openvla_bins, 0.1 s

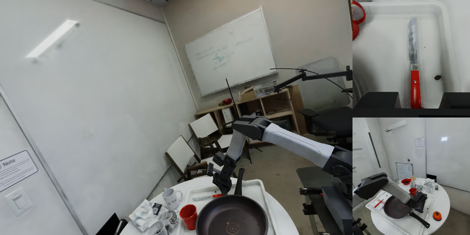R 275 432 973, -30 88 37, 25 -30 92, 15. Camera 709, -35 -91 -20

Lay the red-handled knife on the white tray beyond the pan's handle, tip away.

128 128 128 128 128 128 112
